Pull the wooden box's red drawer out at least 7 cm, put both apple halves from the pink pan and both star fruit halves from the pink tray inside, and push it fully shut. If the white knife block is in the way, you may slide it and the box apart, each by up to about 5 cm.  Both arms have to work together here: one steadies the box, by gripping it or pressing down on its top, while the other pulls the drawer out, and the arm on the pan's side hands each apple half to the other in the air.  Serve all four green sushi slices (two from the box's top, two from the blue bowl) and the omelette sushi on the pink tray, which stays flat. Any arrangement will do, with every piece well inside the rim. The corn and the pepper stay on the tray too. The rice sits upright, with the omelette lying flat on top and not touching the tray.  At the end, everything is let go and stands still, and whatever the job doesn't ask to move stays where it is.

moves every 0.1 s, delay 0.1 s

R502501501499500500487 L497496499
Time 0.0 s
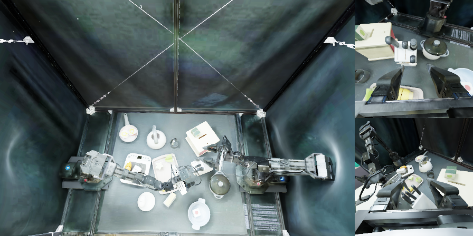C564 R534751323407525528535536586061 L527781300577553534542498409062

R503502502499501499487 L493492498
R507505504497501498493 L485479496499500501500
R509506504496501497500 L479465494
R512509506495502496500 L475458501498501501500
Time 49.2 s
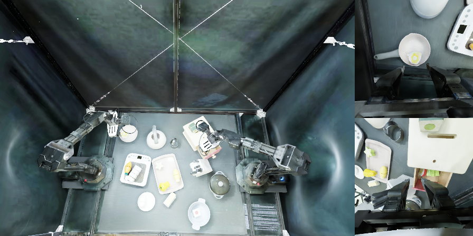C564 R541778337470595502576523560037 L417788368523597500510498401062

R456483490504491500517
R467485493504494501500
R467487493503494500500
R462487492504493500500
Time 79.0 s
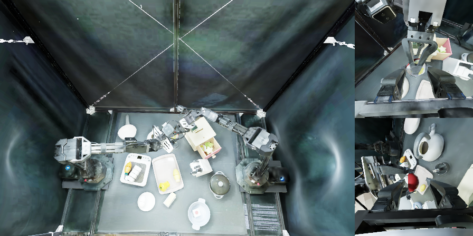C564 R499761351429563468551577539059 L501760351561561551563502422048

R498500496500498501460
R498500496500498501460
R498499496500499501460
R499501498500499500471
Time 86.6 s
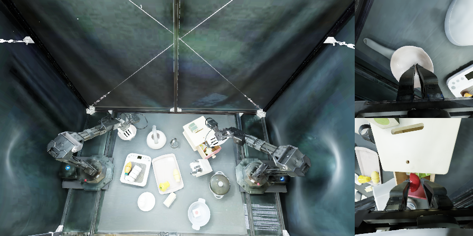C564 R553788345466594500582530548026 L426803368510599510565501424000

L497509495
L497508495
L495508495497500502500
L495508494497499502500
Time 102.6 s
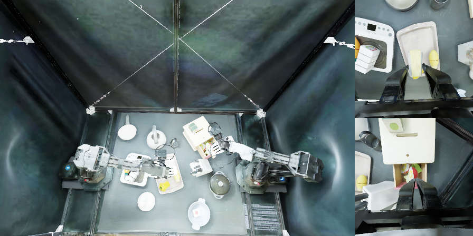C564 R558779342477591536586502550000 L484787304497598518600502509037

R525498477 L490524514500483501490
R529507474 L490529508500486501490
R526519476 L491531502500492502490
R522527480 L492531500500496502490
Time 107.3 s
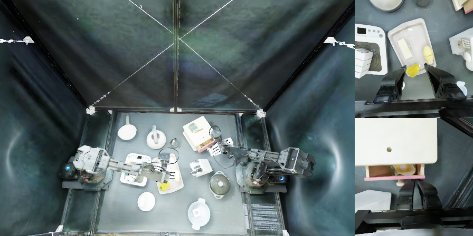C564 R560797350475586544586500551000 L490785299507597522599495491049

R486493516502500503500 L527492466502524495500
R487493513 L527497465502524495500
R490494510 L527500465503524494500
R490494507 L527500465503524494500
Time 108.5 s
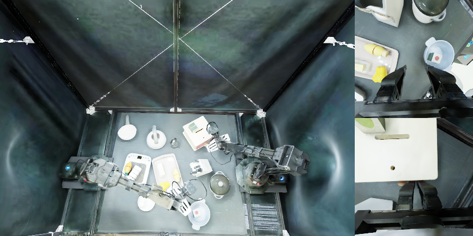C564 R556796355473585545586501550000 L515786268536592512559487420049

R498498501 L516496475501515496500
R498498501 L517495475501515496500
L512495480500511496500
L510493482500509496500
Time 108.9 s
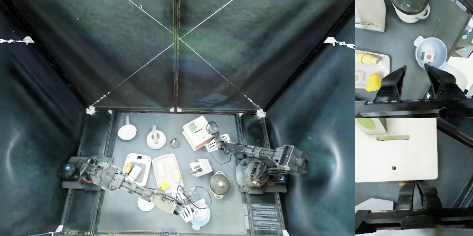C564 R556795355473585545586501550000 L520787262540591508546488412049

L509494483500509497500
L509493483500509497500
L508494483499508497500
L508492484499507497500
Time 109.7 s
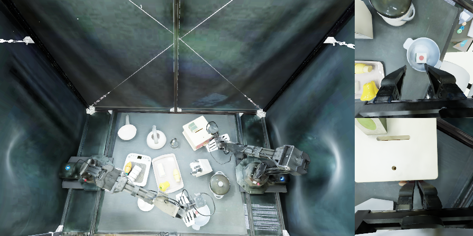C564 R556795355472585545586501550000 L524788257542590504535487407049

L504492488499505497500
L503491490499503497500
L502491492499502497500
L502491492499502498500
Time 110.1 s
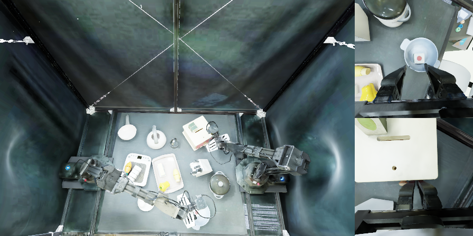C564 R555795355472585545586501550000 L525788256543590503531488406049

L502491491499503498500
L502491492499502498500
L501494493
L500495496
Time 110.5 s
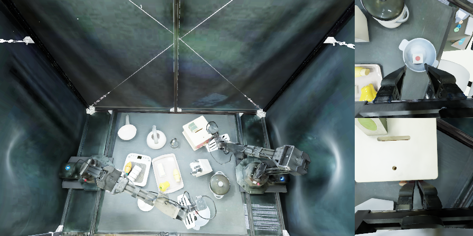C564 R555795355472585545586501551000 L525787254544590502530487406049

L501495499
L501496500
L501496501
L501496500
L500497500
L500497500
L500497500
L500498500
L500498500
L500498501
L500498501
hold
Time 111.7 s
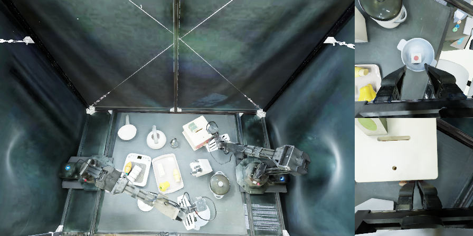C564 R555795355472585545586501551000 L526787253545590501529486405049

hold
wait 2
R501497497 L500501499502500500500
R503493495 L501502499504500500500
R504484491498500499500 L502506496507500500500
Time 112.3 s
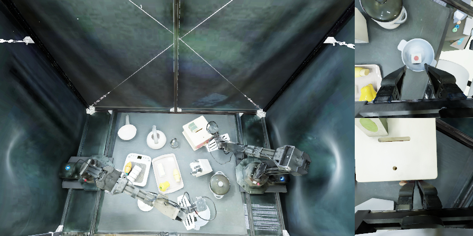C564 R556794355472584546586502550000 L526786254545589502529487405049

R505479488496499497500 L503511494509500500500
R499471489492499495500 L505522493510500501500
R493467492489500494500 L507527494510501501500
R493477495491501496500 L505523497507500502500
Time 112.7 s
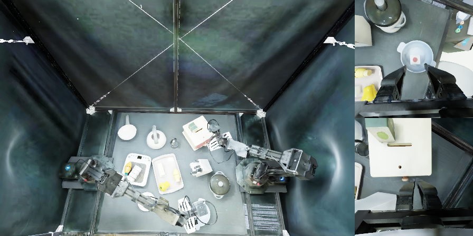C564 R556787354474586543586500552000 L527785252547588509529494404049

R490480501491501495500 L506523500504499502500
R484477507490500494500 L507525501
R482477509489500493500 L508527502
R479479511489500493540 L508525503
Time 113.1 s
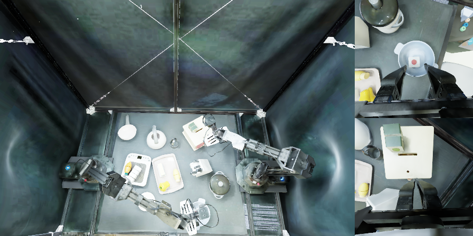C564 R551775355480593532585501553000 L529791251547588513528500404049

R476480514488499493540 L508523504
R476482514488499493540 L508522507
R473484516488500493526 L507519508
R472487516489499493513 L506517507
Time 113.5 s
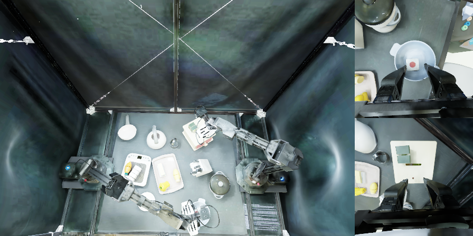C564 R543768360487597519584501554046 L531795251547588513527499404050

R474489515490499494500 L504517507
R484493509493499496500 L503517507
R486495507494499496500 L502518508
R486496507494499497500 L502517507
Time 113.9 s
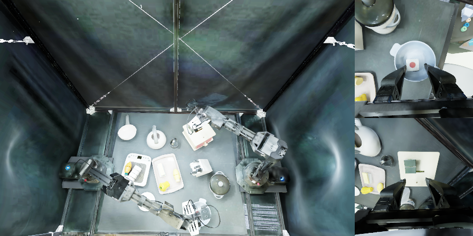C564 R535764366493599510584501555054 L532795250547587513527499404050

R487497507495500497500 L501517508
R489497506496500498500 L501517508502499502500
R491497504497500498500 L500517507
R494498502497500498500 L500517508502499502500
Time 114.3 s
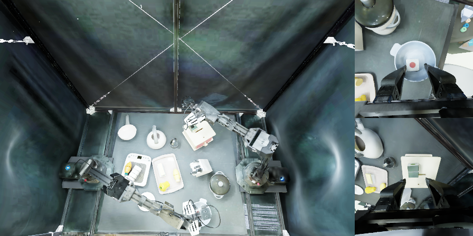C564 R531763368496600505584501555054 L533795250548587513527499404050

R495498501497499498500 L499517507501499503500
R494498502497499499500 L498517508501498503500
R494498503497500499500 L498516506501498503500
R494497502 L498517507501499503500
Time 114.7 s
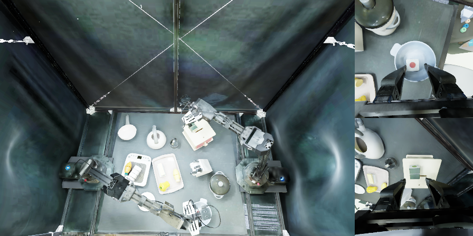C564 R528762370498600502583501555054 L533795251549586513527499404050

R497498500 L498516507501499503500
R499499499 L498517507501499503500
R500499498 L497517507501498503500
R500499498 L498517507501498503500
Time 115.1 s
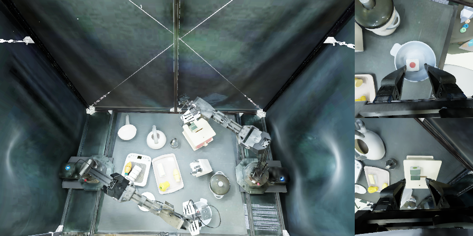C564 R527762371498600501584501555054 L533795251549586513527499404050

R500499498 L498517507501499503500
R500499498 L497516507501499503500
R500499498 L497516506501499503500
L497515506501499503500
L498510505
L499502502
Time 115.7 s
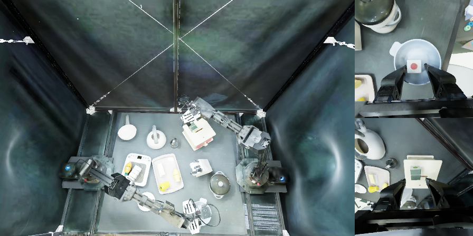C564 R527762371498600500584501555054 L533799252547587514528500404050

L499502500
hold
hold
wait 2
L500500500501500500460
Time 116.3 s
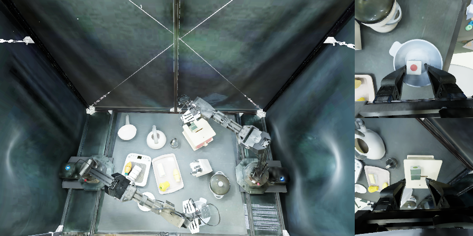C564 R527762370498600500584501555054 L533800253546588514528500404050

L500500499501500500460
L500499499500500500463
L500498498500500500463
L501498498500500500463
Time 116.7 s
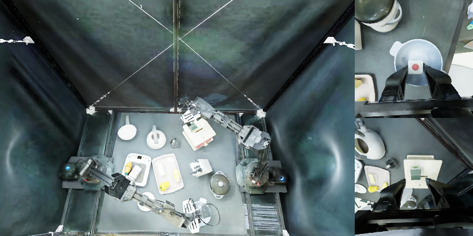C564 R527762370498600500584501555054 L532800253546588515528501404037

R502502498500499499500 L499493497
R505505496 L498488497
R506513496 L494475498
R506519496 L491462499
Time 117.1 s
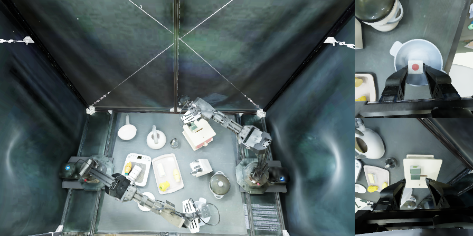C564 R527763370499600500584501555054 L532800253545588515529502404037

R505523496 L487451505
R504524497 L484447510499502497490
R503522498 L485454512499502497490
R502519498 L483464520499502498490
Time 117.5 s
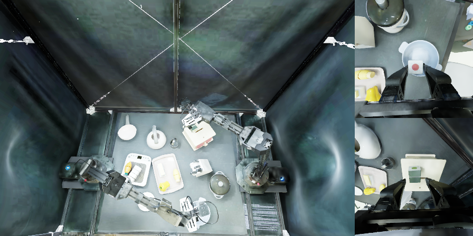C564 R529770369499600500584501555054 L528789256544588515529502404037

R501518498 L481471528
R501518498 L481474534499501498490
R501515499 L481480538500501498490
R501513498 L480485538
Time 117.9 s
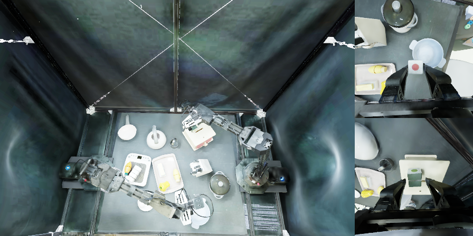C564 R529775369498600501584501555054 L521782264545588514527502404037

R501512498 L478489537500502499490
R501510498 L485491526
R500509499 L485493526
R499508500 L481497529
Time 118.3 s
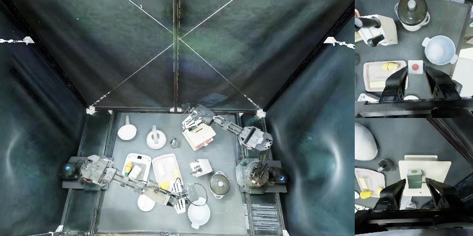C564 R529776369498600501584502555054 L515780275545588514525503403037

R498508500 L479497535499502498490
R498508500 L484496528
R498506501 L483498528
R498505501 L480499530
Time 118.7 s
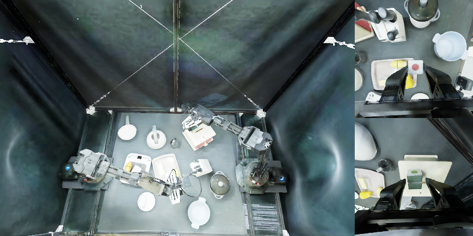C564 R529777369498600500584501555054 L509781285545588513524502403037

R498505500 L478500535500501499490
R498505501 L484499527
R498503500 L484502527
L481503528500502500490
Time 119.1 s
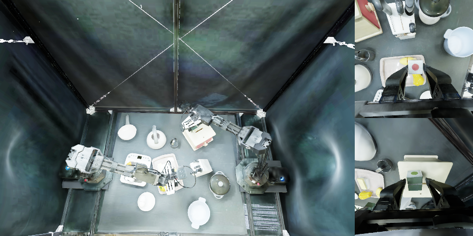C564 R529778369499600500584501555054 L503781295546588512523502403037

L479505533
L480510533500501499490
L481517529
L488513517
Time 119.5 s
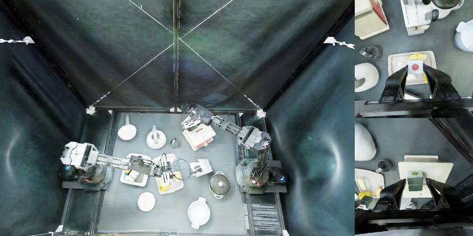C564 R529778369499600500583501555054 L497784306546588512521502402037

L493516509
L495520504
L496518503
L496521503
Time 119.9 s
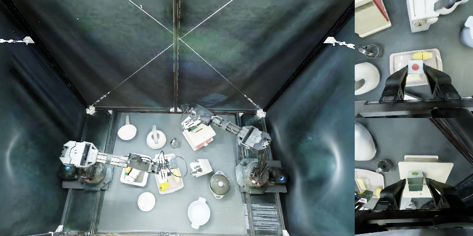C564 R529778369499600500583501555054 L495788309547587511520502402037

L496522502500500502490
L496522501
L496516501
L496515501
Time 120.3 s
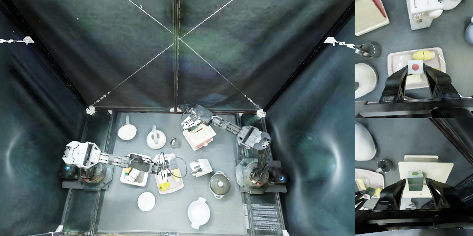C564 R529778369499600500583501555054 L495793309548587511519502402037

L497514501
L496516501
L496515502
L496514502
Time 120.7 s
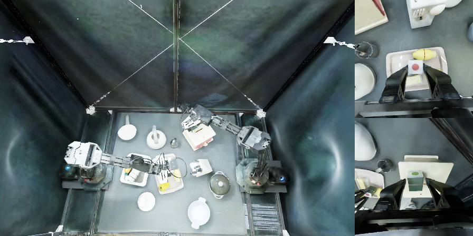C564 R529778369499600500583501555054 L495795309548587511519502402037

L496513502
L496511502
L495509502
L495508501
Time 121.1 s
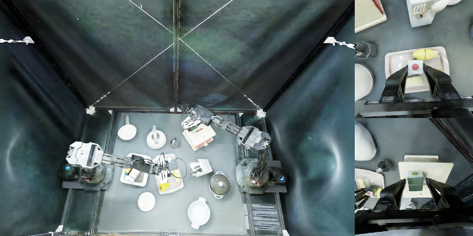C564 R529778369499600500583501555054 L495798309548587511519502402037

L495507501
L496507501
L496507501
L497505501
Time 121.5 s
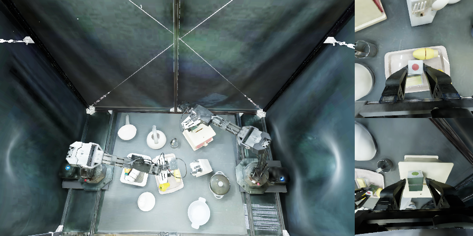C564 R529778369499600500583501555054 L495798309547588511519502402037

L498503501
L499502501
hold
hold
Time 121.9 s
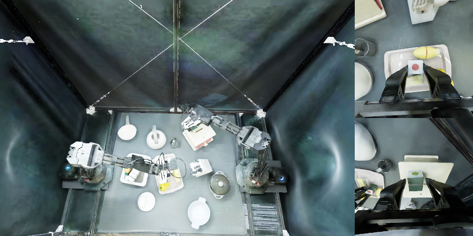C564 R529778369499600500583501555054 L494799310546588511520502402037

hold
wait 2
R500500500499500500460 L500500500500500500515
R500500501500500500460 L499500500500500500515
R500500500500499500460 L499500500500500500513
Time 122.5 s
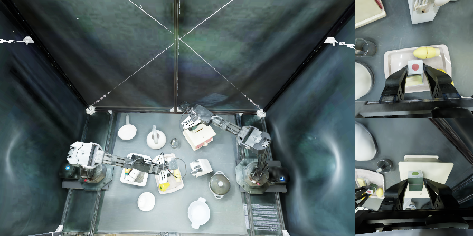C564 R529778369499600500583501555039 L494799310546588511520502402043

R500500500500500500464
R500500500500500500464
R500500500500500500464
hold
R500495500 L499494500
R500489500 L497489499
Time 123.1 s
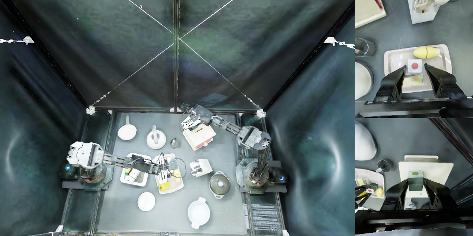C564 R528778369499600500583501556036 L494800310546588511520502402050

R499478498 L493475498
R497470496500502500490 L489462497
R492472490500503501490 L481460497
R487477482501503501490 L475461496
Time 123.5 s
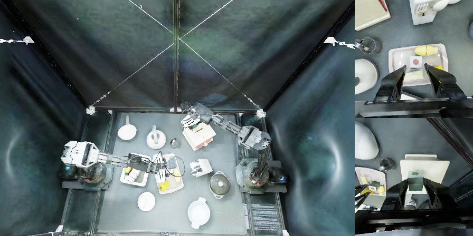C564 R528773369500600499584500555036 L491794310545588511521502402050

R485482479501503502490 L474466496
R482492474501503502490 L470471495
R480500471501504501490 L467476495
R478505469501504501490 L465477496
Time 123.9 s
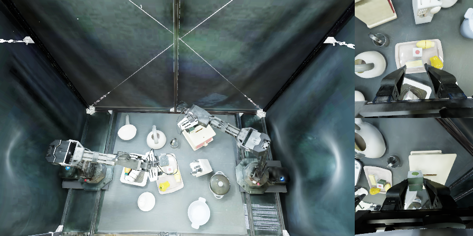C564 R524769363500600499586500551036 L482782310546588512521502402050

R484506477 L474484496
R485511476500502500490 L474485496
R484517474499504499490 L470484496
R481520468499504499490 L465481497
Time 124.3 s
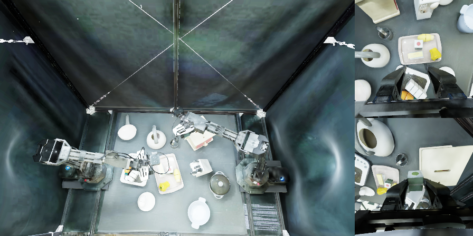C564 R516770353498600500589502546036 L471775310546588512522502402050

R486517472499502498490 L474486497
R486517472499502498490 L476488497
R485519472499504498490 L476489496
R480520468500504499490 L474488497
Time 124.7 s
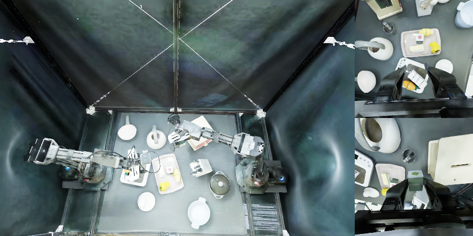C564 R509776344498600499590502543036 L461769310547588512522501402050

R484514475 L481492497
R483514475500503500490 L486494497
R481515475500504500490 L489496497
R478517471500505500490 L489496497
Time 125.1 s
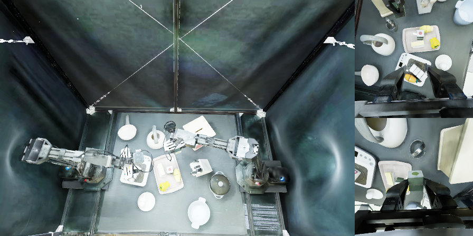C564 R504781336499600499592501539036 L455766310547587512522501402050

R485512476 L493498497
R486516479500503501490 L497500497
R485522480500505501490 L500501497
R488519484500504501490 L500502497
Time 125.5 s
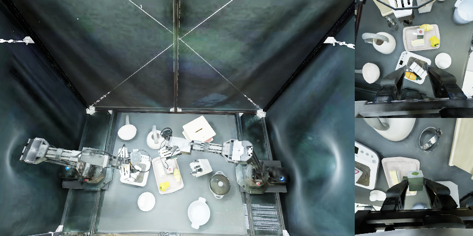C564 R498787327499600499594501534036 L452764310547587512522501402050

R494521487500502500490 L500502497
R498522491501502500490 L500502497
R502519495 L501502498
R504520497
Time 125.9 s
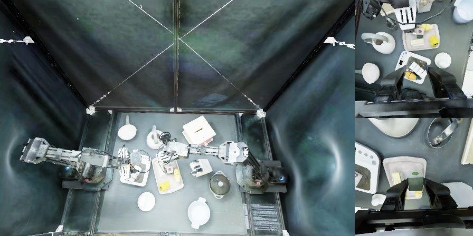C564 R494794323497600499595503530036 L452764310547588511521501402050

R505521497
R506520498
R505514497
R505512498
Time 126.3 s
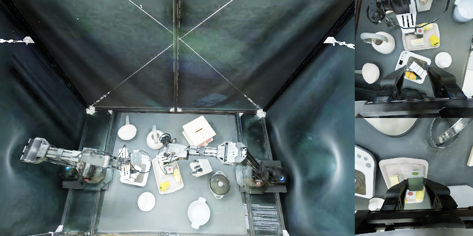C564 R494799323497600499595503530036 L452765310546588511520502402050

R506512498
R506512498
R506512498
R503512497
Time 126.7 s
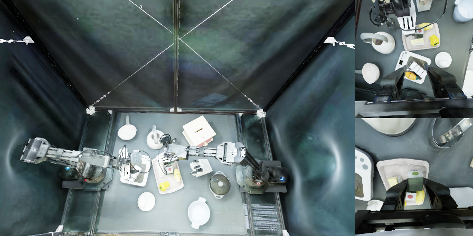C564 R494802323497600499595503530036 L452765310546588511520502402050

R501511499
R501508498
R500503499
R500501498
